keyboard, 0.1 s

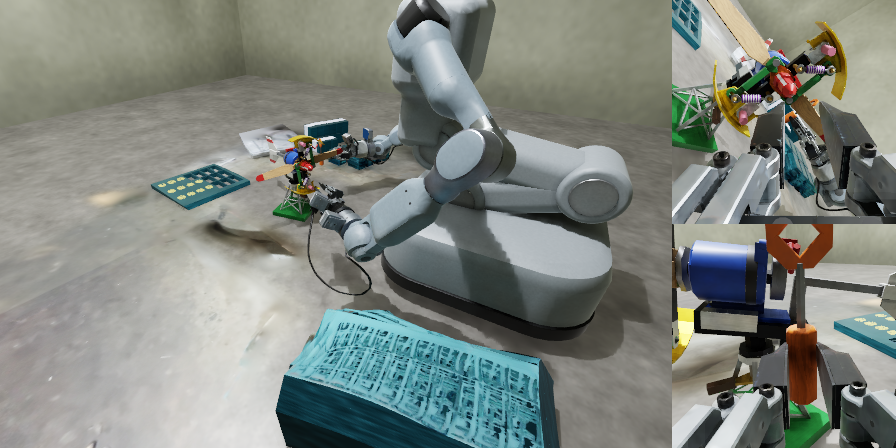R -53 565 1415, -91 4 -41, -41 0 91, 18. L -50 493 984, -41 -6 91, 47 -87 15, 21. Camera 770, 0 54 84, 100 -1 0

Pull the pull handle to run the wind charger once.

R> a1 w1 e1 x18
